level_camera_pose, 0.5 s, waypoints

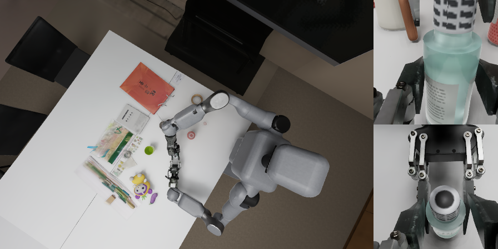R -92 1106 -162, 7 72 -69, -100 0 -9, 42. L -89 1156 -155, 3 21 98, 100 0 -3, 40. Camera 1218, 0 100 7, 100 0 0
R477777209507572431400500491042 L478789211503521598600500497040

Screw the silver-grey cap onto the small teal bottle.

R477776209507572431400500490042 L478789211504521598600500496031
